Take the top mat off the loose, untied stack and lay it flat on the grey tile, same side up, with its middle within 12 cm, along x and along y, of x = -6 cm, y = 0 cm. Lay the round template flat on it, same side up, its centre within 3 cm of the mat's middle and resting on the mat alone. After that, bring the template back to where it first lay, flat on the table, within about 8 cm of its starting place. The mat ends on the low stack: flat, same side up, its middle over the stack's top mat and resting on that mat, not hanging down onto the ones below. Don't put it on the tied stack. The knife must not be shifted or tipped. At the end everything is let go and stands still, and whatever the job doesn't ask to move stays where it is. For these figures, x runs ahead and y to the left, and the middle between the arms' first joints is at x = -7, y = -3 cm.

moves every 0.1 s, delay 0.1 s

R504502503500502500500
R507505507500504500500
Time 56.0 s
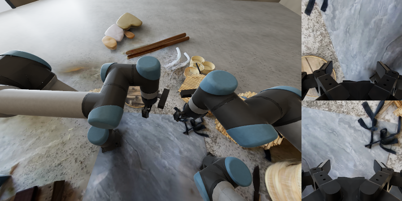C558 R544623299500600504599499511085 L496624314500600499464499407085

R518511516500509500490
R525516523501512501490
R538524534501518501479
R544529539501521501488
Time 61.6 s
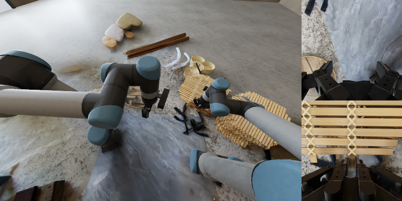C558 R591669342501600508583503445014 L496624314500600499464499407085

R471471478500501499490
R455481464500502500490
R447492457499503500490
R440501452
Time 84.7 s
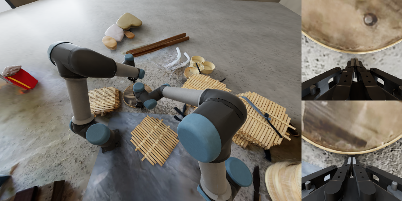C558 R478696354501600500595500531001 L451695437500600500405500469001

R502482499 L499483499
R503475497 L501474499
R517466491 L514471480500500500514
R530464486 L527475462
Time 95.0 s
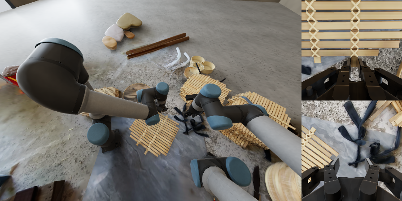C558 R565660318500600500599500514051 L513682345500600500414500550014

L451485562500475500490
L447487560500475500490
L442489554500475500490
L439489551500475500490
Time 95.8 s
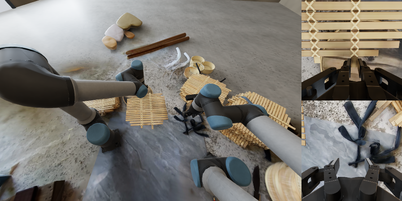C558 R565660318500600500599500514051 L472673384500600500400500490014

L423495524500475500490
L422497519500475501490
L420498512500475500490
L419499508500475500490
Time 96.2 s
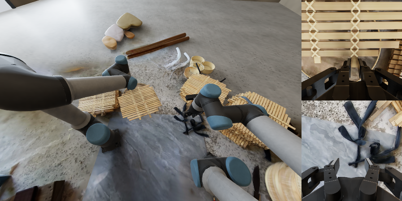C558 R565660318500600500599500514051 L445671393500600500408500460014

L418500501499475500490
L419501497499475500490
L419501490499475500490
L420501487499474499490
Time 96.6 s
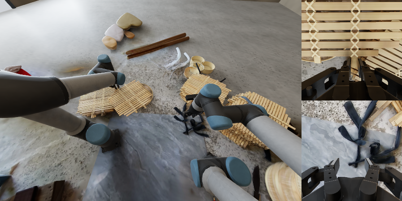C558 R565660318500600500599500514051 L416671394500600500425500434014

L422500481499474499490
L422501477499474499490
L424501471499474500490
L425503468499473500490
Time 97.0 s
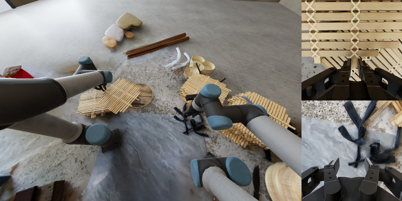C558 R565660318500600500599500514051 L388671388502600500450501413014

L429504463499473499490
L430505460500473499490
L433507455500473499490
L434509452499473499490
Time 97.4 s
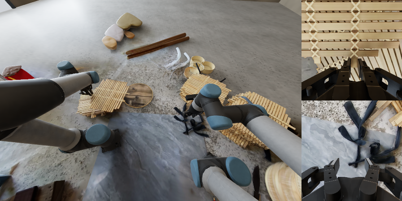C558 R565660318500600500599500514051 L362671375502600501481501402014

L438512449499473499490
L440514448499472499490
L460520464500481499490
L477527479500490499490
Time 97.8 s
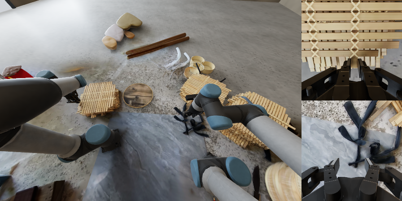C558 R565660318500600500599500514051 L340675358503600501515501401014

L494524495
L498517497
L501508499
L501507499
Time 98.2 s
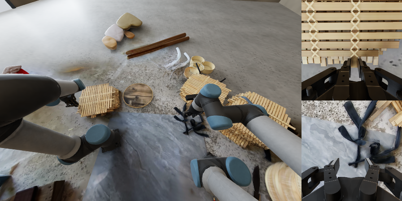C558 R565660318500600500599500514051 L336682355503600502519501402014

L500504499
L501504499
L501502499
L501502499
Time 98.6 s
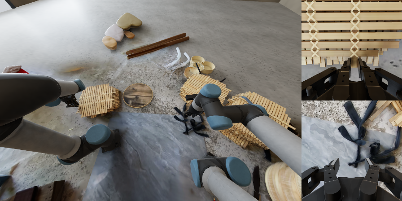C558 R565660318500600500599500514051 L336683355503600502519501402014

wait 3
L500503500
L500505500
L500505500
L501504500
L500503500500500500518
L500502500500500500518
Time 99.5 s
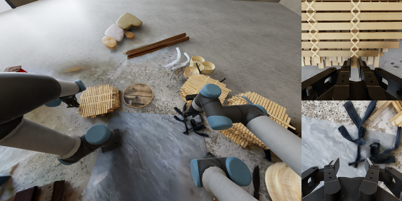C558 R565660318500600500599500514051 L336684355503600501519501402014

L500501500500500500518
L501501500500500500511
L500498499
L499494500
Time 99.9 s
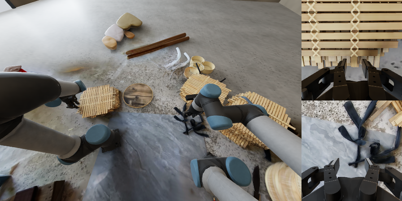C558 R565660318500600500599500514051 L336685355503600501519501402032

L497486499
L496480500
L491468499
L486460498
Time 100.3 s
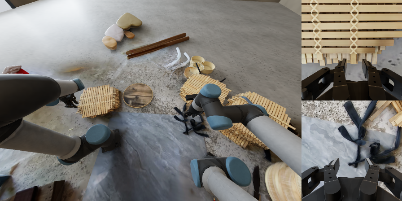C558 R565660318500600500599500514051 L335680354504600501519500402032

L483458497
L484462497
L489473499
L492480499
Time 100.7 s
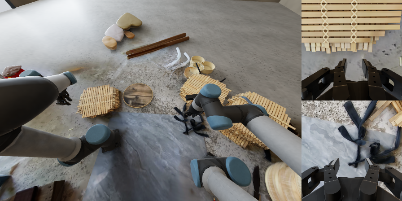C558 R565660318500600500599500514051 L330667353504600501519500402032

L496490500
L497494500
L499497500
L499498500
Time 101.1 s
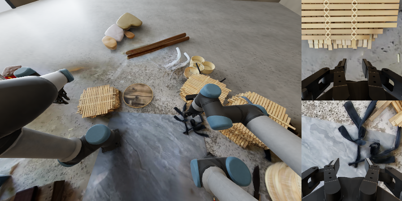C558 R565660318500600500599500514051 L329664353504600501519500402032

L499498500
hold
hold
hold
hold
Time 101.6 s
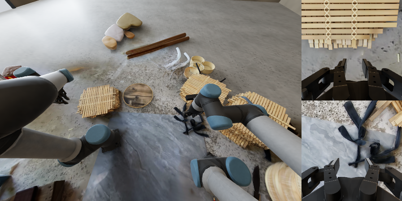C558 R565660318500600500599500514051 L329663353504600501519501402032

hold
hold
hold
hold
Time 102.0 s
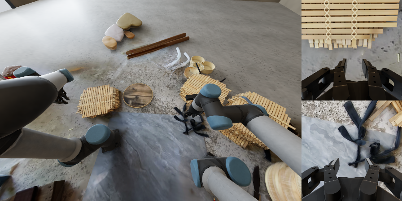C558 R565660318500600500599500514051 L329663353503600501519501402032

hold
hold
hold
hold
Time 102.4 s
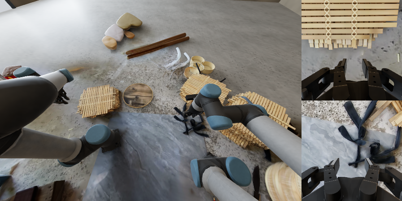C558 R565660318500600500599500514051 L329663353503600501519501402032

done
